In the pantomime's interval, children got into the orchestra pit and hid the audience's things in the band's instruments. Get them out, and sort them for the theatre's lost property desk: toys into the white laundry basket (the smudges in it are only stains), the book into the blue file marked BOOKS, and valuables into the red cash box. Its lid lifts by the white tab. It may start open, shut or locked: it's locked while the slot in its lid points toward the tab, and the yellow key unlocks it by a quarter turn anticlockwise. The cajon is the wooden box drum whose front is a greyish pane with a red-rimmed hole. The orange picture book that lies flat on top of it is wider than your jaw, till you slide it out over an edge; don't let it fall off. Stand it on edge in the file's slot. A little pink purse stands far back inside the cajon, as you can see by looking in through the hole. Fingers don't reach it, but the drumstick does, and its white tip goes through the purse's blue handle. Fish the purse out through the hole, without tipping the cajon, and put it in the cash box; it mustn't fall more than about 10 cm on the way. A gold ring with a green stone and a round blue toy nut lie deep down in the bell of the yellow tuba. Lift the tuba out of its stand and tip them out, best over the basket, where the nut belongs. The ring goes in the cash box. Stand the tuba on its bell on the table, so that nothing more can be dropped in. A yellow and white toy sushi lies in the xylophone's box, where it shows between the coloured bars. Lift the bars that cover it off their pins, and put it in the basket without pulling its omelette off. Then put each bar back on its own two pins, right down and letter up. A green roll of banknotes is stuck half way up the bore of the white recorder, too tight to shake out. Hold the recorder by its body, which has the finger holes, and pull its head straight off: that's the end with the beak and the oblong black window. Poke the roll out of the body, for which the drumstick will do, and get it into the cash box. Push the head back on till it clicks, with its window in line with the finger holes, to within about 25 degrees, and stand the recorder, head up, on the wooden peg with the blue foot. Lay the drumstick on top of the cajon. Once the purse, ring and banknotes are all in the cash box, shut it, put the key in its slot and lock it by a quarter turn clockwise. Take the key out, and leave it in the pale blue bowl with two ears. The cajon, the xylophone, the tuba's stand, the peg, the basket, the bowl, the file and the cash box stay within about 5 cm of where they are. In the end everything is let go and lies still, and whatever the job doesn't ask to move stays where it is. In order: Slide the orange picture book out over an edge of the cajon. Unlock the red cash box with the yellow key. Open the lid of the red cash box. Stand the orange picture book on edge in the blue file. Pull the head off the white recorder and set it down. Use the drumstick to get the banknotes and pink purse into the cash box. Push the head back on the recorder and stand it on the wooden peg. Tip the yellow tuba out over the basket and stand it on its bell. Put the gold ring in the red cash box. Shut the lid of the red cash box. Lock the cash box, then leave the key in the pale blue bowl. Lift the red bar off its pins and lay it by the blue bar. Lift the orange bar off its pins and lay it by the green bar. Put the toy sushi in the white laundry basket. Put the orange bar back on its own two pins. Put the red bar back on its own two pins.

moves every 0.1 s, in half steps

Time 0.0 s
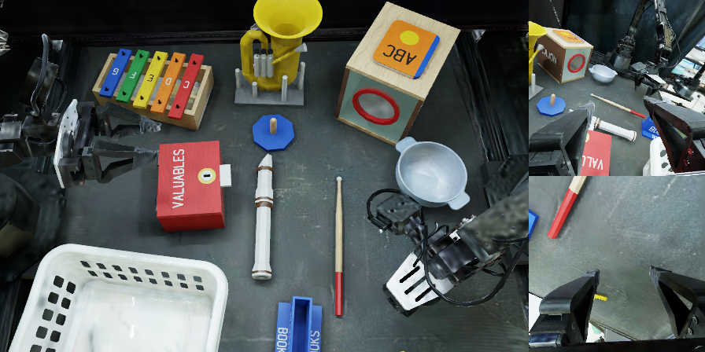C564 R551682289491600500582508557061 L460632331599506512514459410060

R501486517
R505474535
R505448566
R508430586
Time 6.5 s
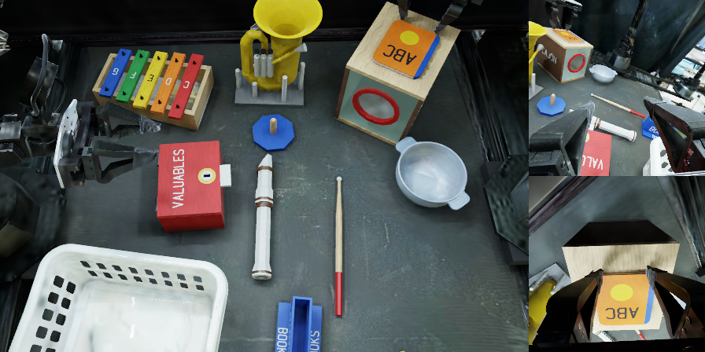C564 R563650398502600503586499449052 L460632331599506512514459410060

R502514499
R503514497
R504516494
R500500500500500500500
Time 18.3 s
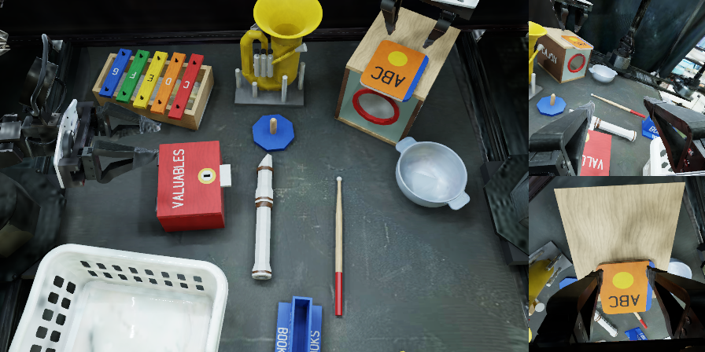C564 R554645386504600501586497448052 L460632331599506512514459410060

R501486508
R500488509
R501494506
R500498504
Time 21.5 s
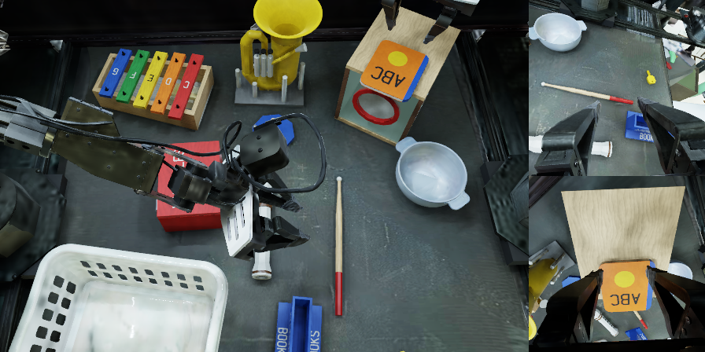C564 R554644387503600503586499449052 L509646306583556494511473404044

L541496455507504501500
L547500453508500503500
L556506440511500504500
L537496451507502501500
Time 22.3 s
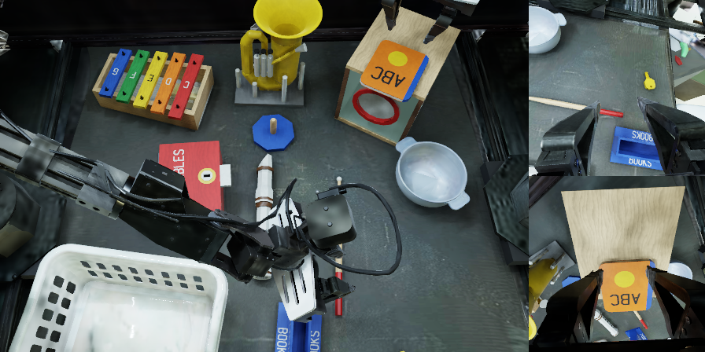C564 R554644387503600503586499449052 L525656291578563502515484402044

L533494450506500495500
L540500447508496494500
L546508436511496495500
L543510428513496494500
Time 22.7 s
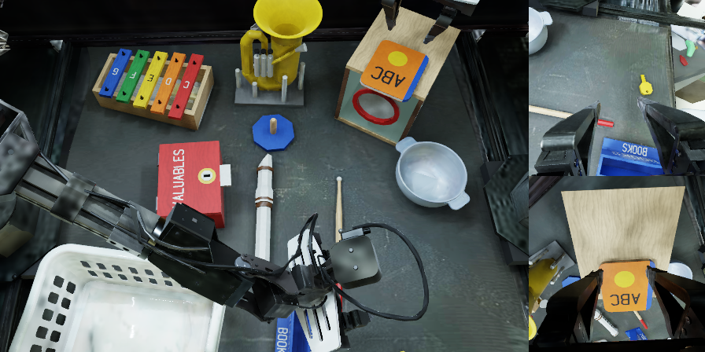C564 R554644387503600503586499449052 L532662283577563507517490402044

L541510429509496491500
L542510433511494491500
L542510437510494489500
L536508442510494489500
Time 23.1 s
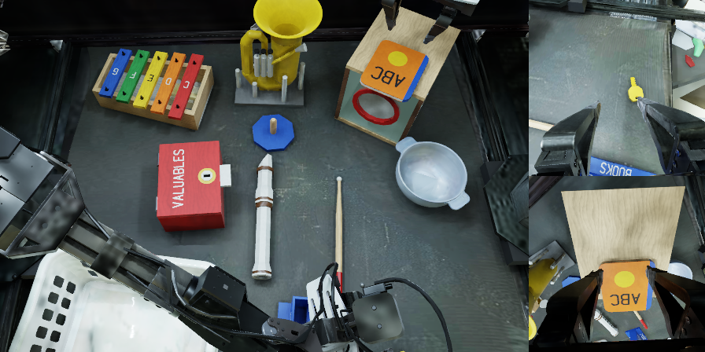C564 R554644387503600503586499449052 L538671273578561515521497402044

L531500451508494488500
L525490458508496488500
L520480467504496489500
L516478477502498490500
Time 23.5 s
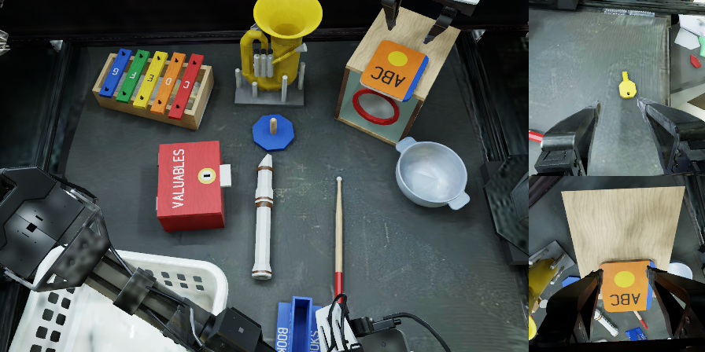C564 R554644387503600503586499449052 L542677268578559520524501403044

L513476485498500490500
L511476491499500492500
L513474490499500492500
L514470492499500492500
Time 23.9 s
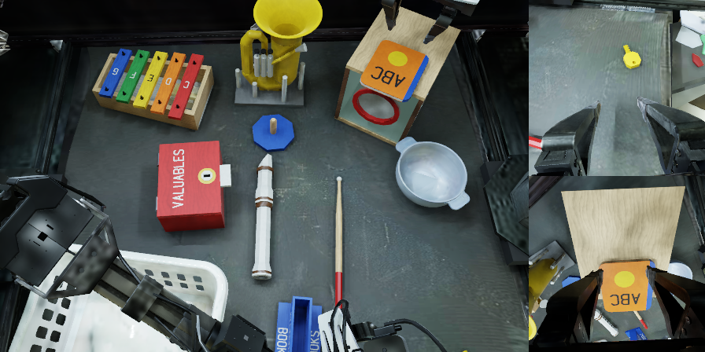C564 R554644387503600503586499449052 L543680267578559520524502403044

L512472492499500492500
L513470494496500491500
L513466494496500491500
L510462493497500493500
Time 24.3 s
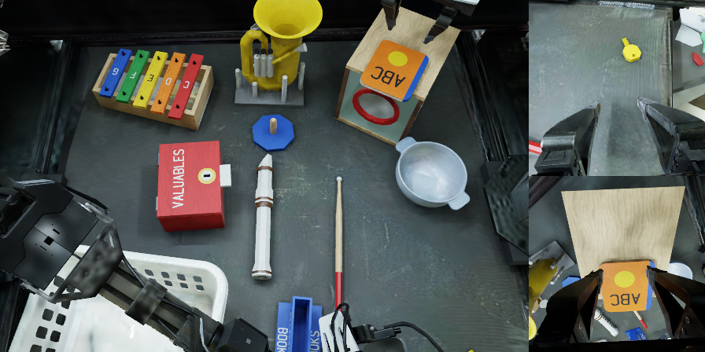C564 R554644387503600503586499449052 L543683267579558520523501403044

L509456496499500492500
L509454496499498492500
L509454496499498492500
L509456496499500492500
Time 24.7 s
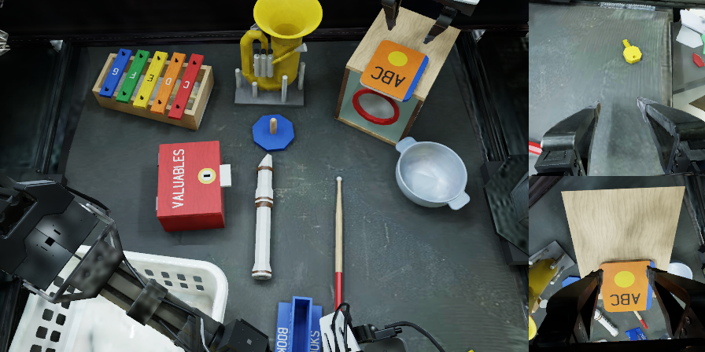C564 R554644387503600503586499449052 L544682267579558520524502403044

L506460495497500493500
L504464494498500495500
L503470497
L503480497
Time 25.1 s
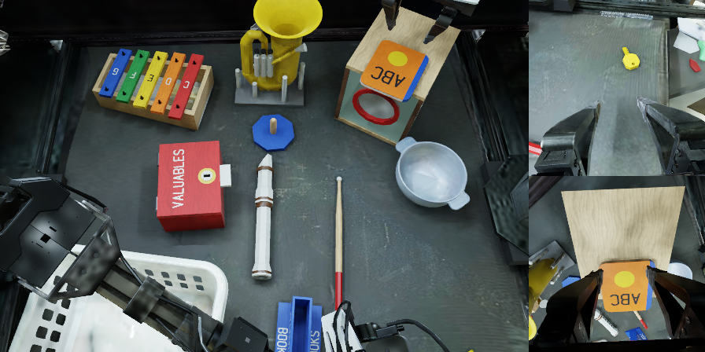C564 R554644387503600503586499449052 L544678267580556520524500403044

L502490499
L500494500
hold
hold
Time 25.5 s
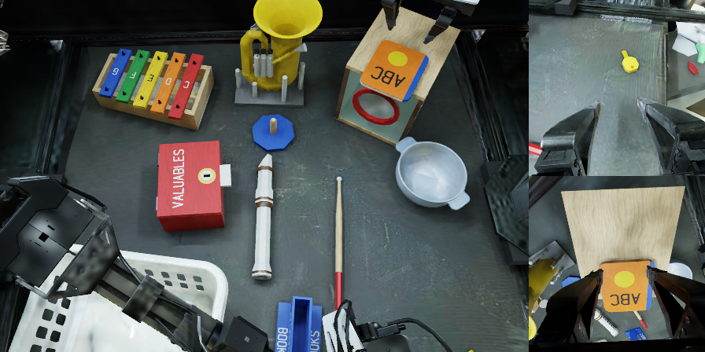C564 R554644387503600503586499449052 L545677267581556520524500403044

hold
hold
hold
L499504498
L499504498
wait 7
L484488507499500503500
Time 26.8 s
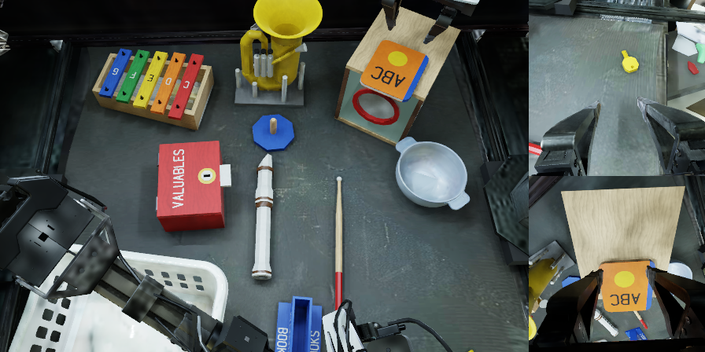C564 R554644387503600503586499449052 L544677267580556520524500403044

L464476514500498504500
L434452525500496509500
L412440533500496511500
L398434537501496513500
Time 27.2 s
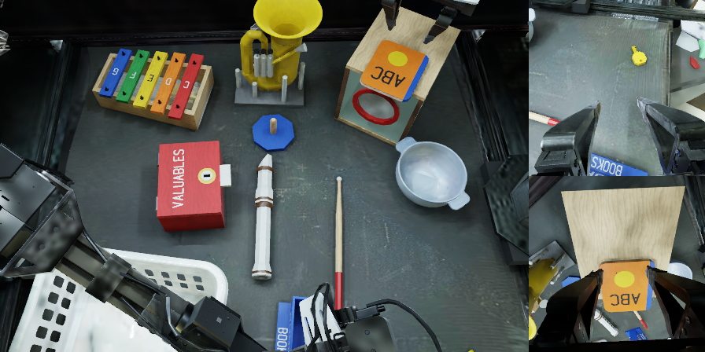C564 R554644387503600503586499449052 L534668271577560522526501404044

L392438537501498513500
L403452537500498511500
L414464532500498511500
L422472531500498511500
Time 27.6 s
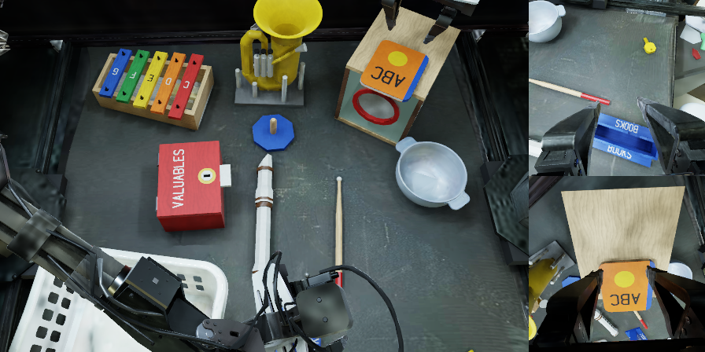C564 R554644387503600503586499449052 L518657277574563522528502404044

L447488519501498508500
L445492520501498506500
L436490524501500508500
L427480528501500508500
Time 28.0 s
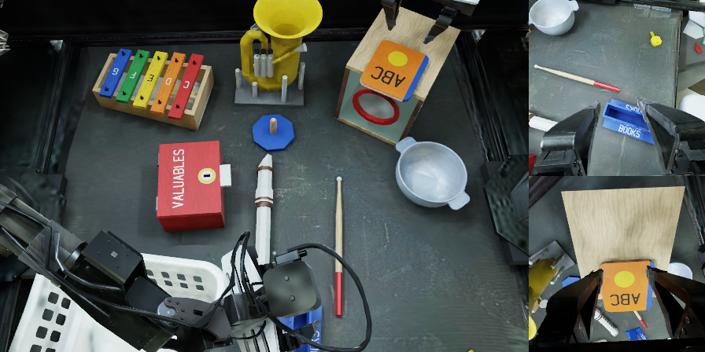C564 R554644387503600503586499449052 L509651281572565523529502404044

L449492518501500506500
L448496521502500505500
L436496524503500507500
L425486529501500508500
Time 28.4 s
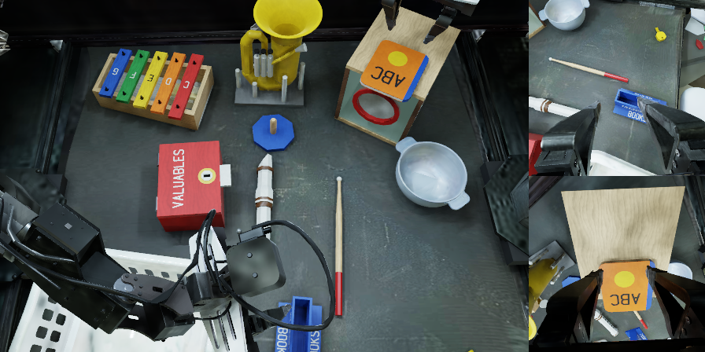C564 R554644387503600503586499449052 L499646285571566523529502404044

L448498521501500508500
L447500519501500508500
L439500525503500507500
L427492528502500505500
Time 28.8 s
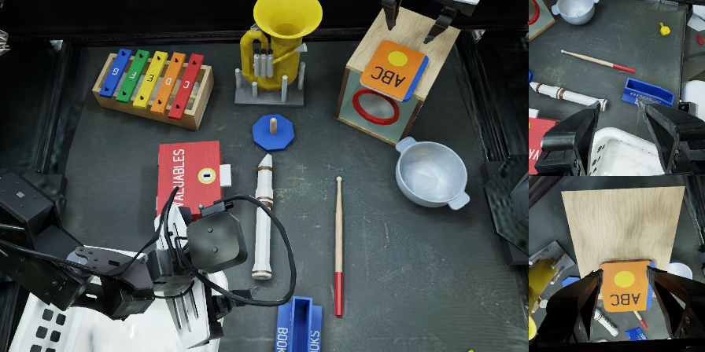C564 R554644387503600503586499449052 L490641289570567522529501404044

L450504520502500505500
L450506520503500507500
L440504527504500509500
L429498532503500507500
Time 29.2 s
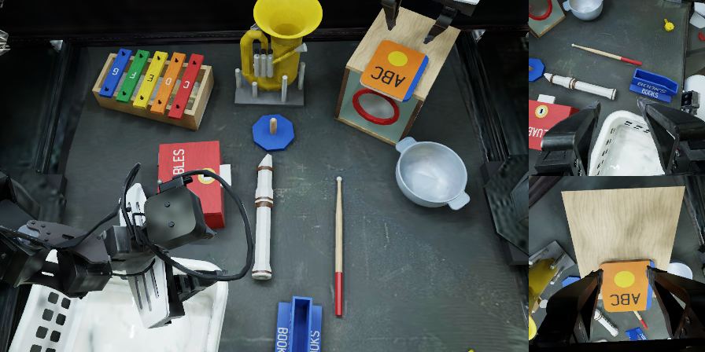C564 R554644387503600503586499449052 L480636293570568522530501405044

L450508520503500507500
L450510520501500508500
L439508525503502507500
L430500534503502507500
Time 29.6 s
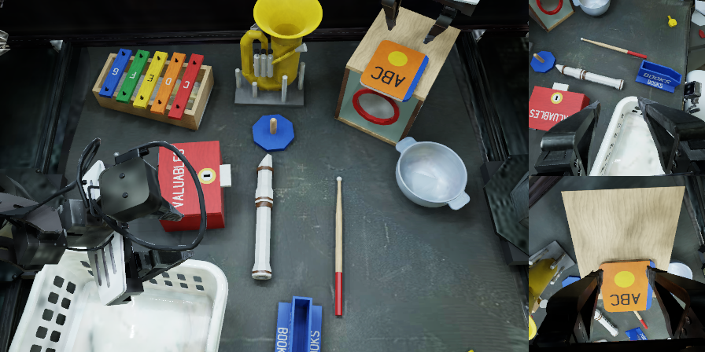C564 R554644387503600503586499449052 L470632298570568521530499404044

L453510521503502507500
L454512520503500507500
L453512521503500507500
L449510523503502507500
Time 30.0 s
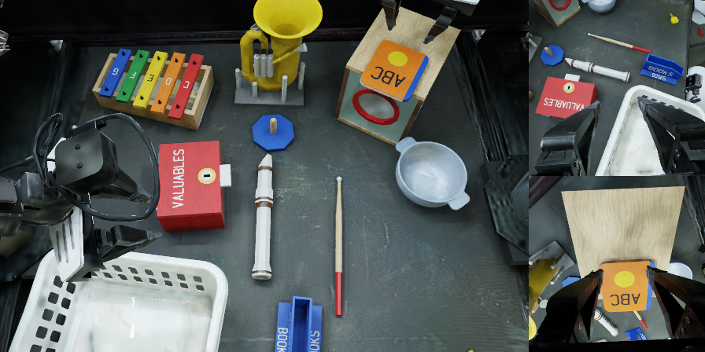C564 R554644387503600503586499449052 L461629302570568520530497404044

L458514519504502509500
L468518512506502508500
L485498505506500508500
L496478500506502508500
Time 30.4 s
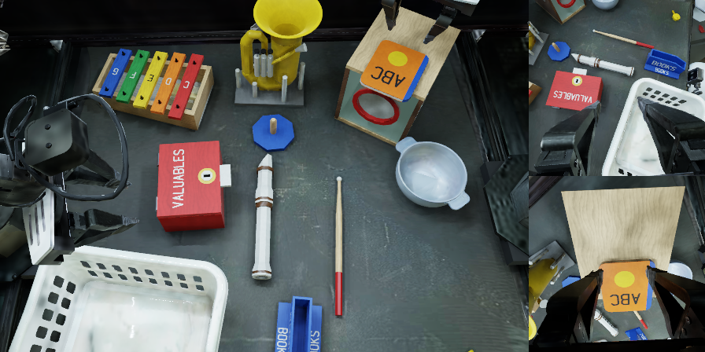C564 R554644387503600503586499449052 L456625305570569519529498404044

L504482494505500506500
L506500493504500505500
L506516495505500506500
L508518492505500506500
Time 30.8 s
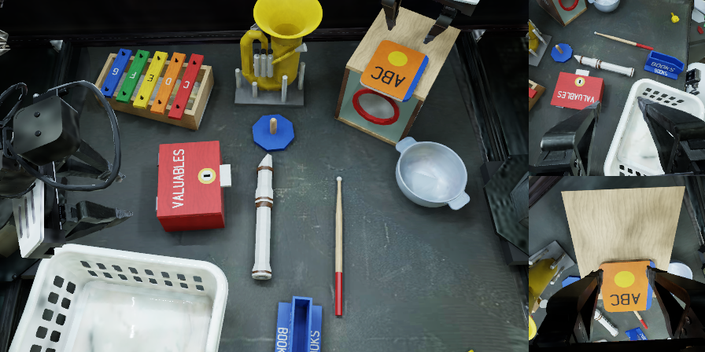C564 R554644387503600503586499449052 L455622306569569519529498404044

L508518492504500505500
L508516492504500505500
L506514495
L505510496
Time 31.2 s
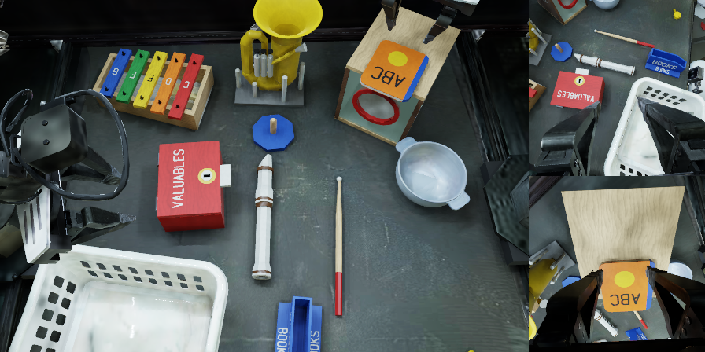C564 R554644387503600503586499449052 L456624305568570520529500404044

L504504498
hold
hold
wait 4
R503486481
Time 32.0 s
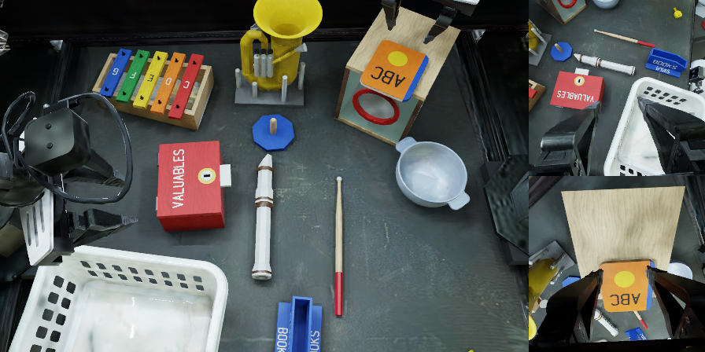C564 R554644387503600503586499449052 L456624305568570521529500404044

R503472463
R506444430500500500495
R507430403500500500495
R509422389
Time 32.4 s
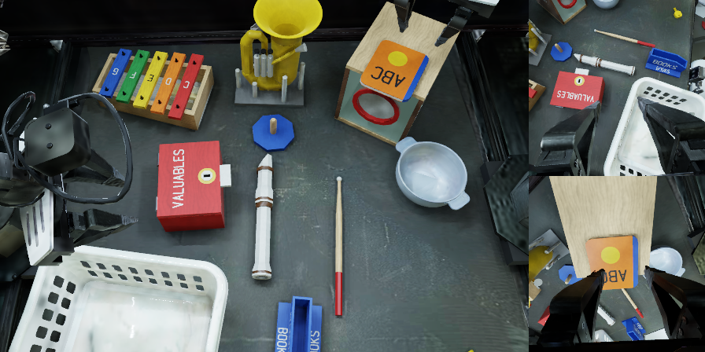C564 R555636378503600503585499447048 L456624305568570521529500404044

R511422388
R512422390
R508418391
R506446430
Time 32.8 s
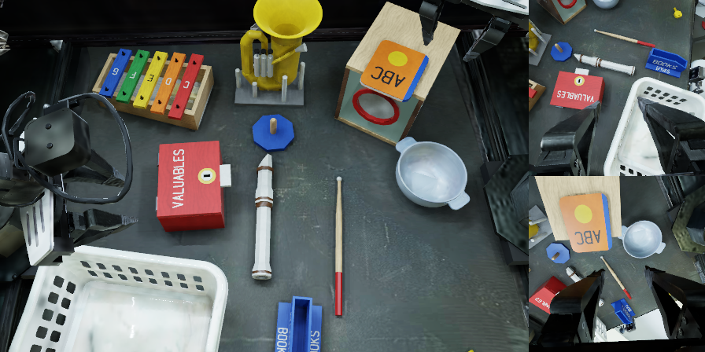C564 R558621357503600503585499448048 L456624305568570521529500404044

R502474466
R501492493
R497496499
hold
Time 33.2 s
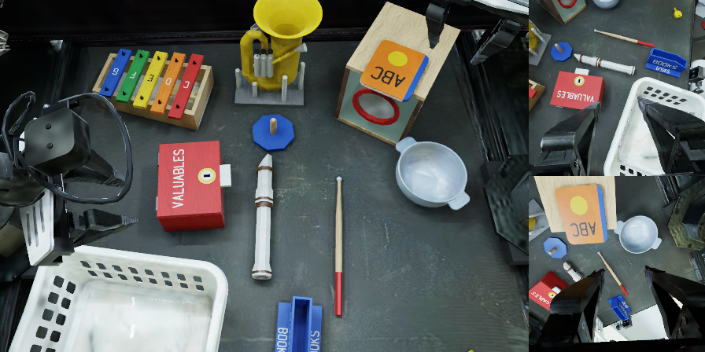C564 R558619355503600503586499448048 L456624305568570521529500404044

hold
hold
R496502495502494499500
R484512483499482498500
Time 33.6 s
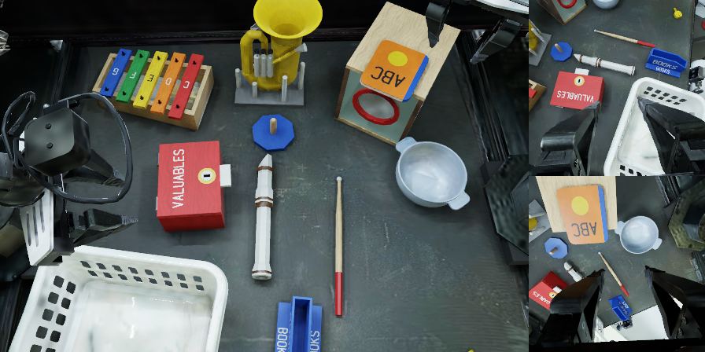C564 R557619354503600504586499449048 L456624305568570521529500404044

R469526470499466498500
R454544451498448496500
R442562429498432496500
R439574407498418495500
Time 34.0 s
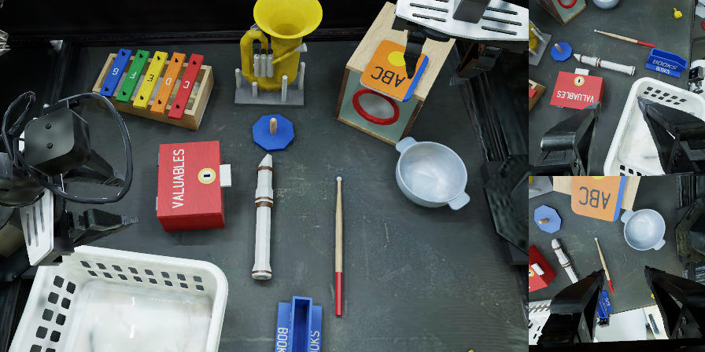C564 R549625345501600505598500480048 L456624305568570521529500404044

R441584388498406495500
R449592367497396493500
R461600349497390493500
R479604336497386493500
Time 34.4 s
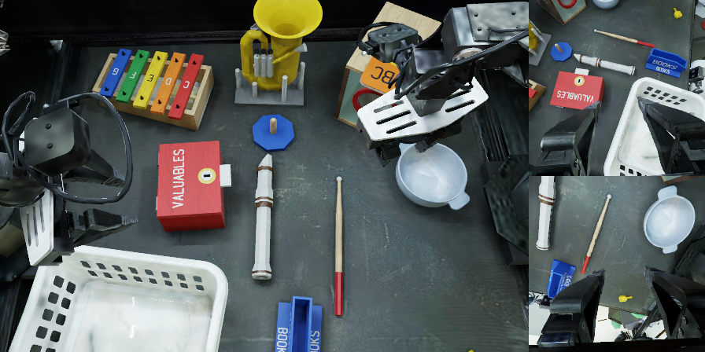C564 R540639321501600505590497544048 L456624305568570521529500404044

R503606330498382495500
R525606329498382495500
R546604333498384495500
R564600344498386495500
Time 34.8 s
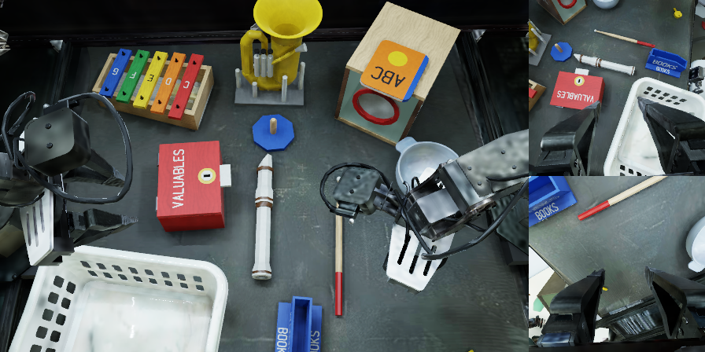C564 R545656291500600504537497593048 L456624305568570521529500404044

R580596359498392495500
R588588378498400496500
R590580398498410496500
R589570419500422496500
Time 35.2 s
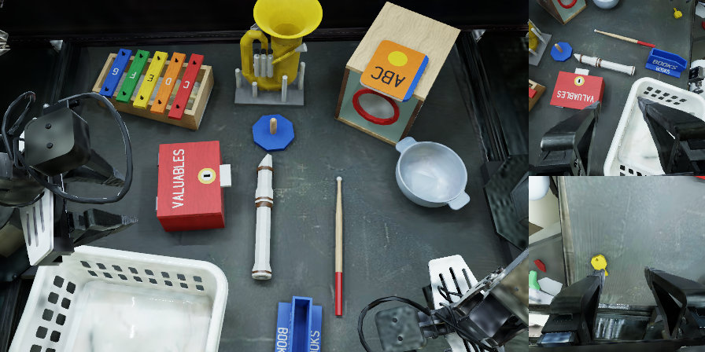C564 R559670270499600502477498597048 L456624305568570521529500404044

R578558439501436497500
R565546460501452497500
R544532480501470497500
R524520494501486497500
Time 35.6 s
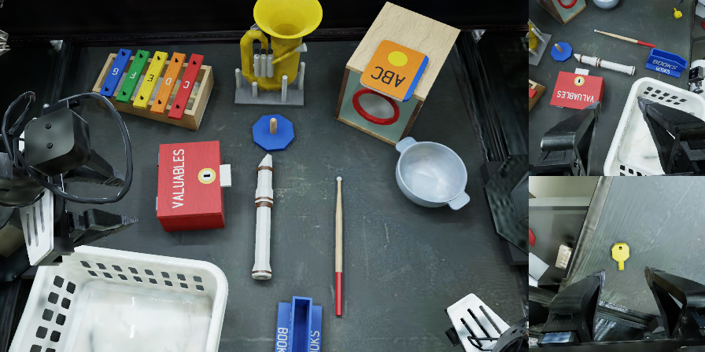C564 R568676262499600502452498588048 L456624305568570521529500404044

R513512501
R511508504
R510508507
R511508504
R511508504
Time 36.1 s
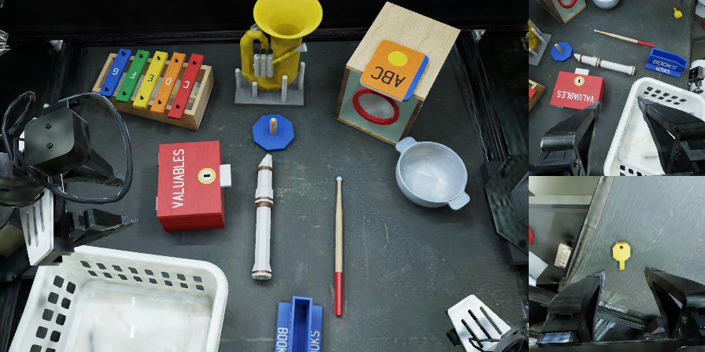C564 R569676263499600502451498587048 L456624305568570521529500404044

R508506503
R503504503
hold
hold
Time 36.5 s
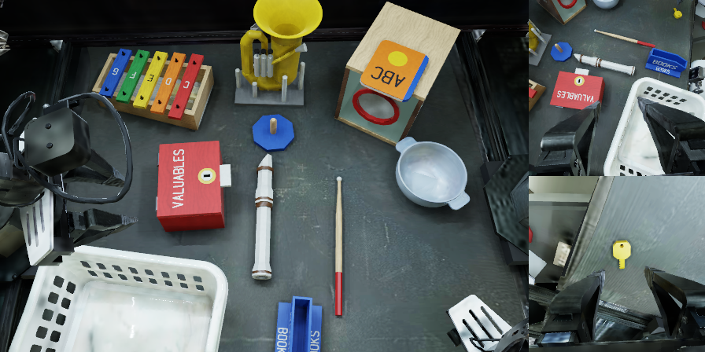C564 R570677263500600502450498587048 L456624305568570521529500404044

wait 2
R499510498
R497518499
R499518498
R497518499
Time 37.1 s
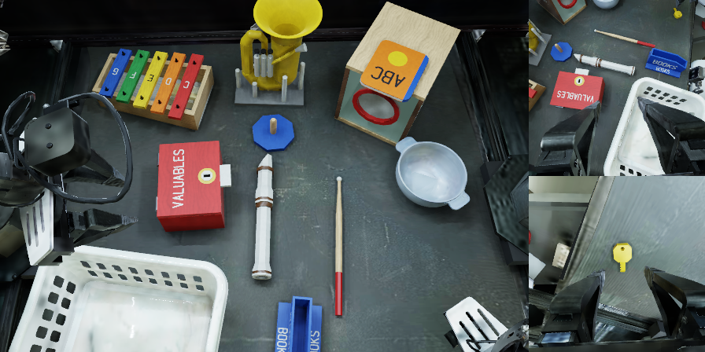C564 R570680263500600502450498587048 L456624305568570521529500404044

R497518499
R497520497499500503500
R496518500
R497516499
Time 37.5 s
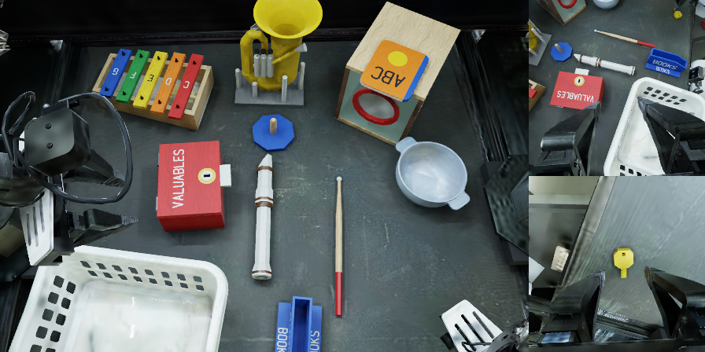C564 R569683262499600502450498587048 L456624305568570521529500404044

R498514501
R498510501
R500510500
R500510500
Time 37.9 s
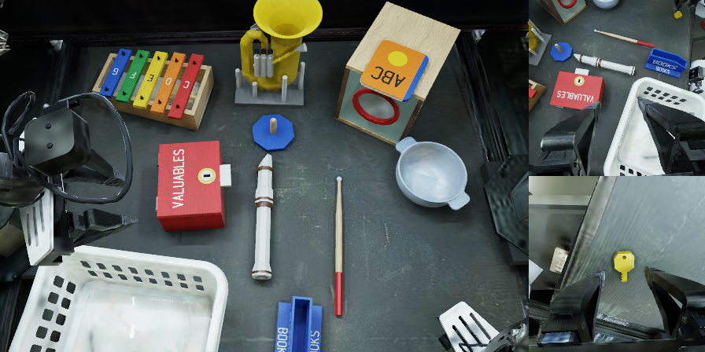C564 R569685262499600502450498586048 L456624305568570521529500404044

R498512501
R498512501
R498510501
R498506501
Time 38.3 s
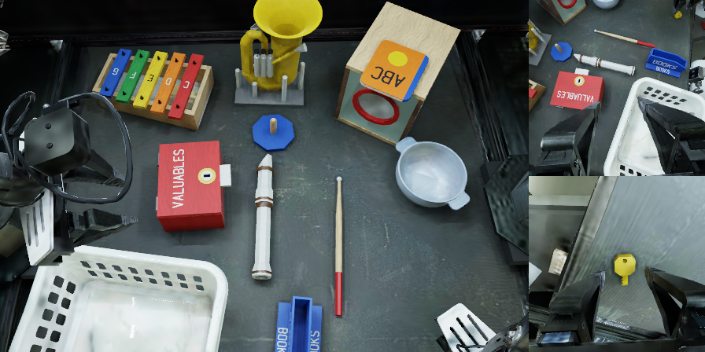C564 R569687262499600502450498586048 L456624305568570521529500404044

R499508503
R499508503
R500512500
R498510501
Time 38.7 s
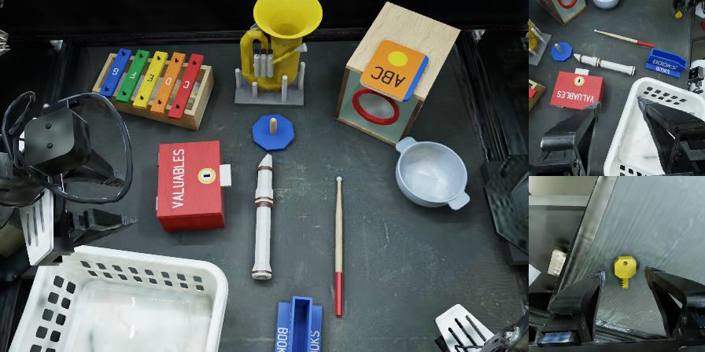C564 R569688262499600502450498586048 L456624305568570521529500404044

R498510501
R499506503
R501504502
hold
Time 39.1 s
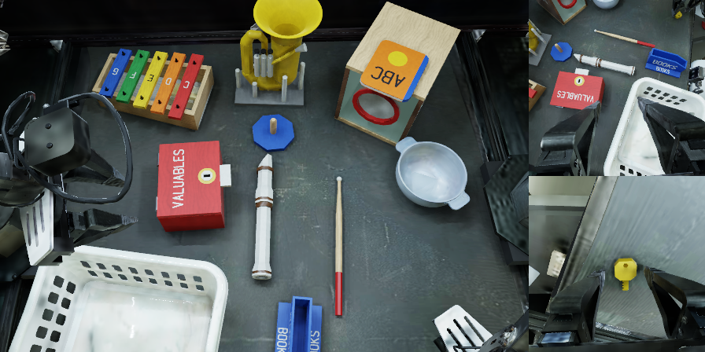C564 R569689262499600502450498586048 L456624305568570521529500404044

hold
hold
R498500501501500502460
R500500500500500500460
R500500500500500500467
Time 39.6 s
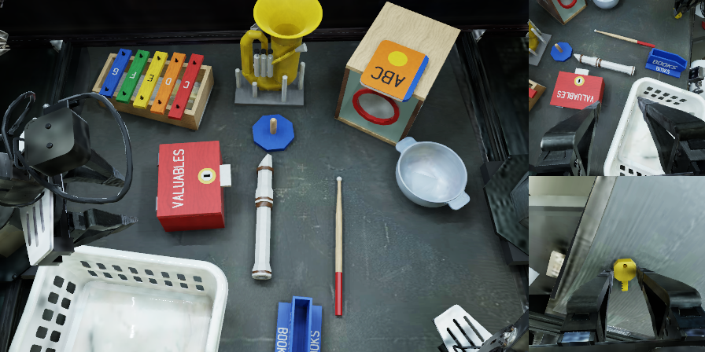C564 R569689262499600502450498586027 L456624305568570521529500404044

R501500502500500500474
R500500500500498500474
R500500500500498500474
hold
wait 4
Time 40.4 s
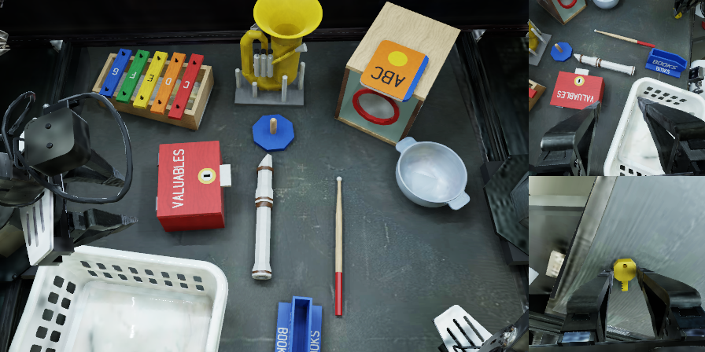C564 R569689262499600502449498586027 L456624305568570521529500404044

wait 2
R500476500
R500452500
R497438497498512501490
R489436494495522504490
